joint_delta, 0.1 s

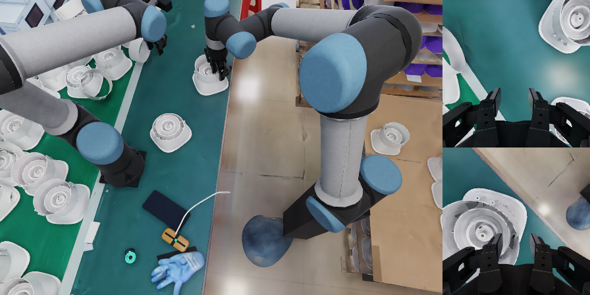R joints -140 -64 95 -121 -90 85, 392 103 399, 0 0 -100, -70 -71 0, 38. L joints -210 -103 123 -110 -90 0, 391 329 503, 0 1 -100, -50 -87 -1, 38. Camera -293 4 1205, 42 5 -91, 12 -99 0

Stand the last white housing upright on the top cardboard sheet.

R500502501501500500501 L500500500500500500499
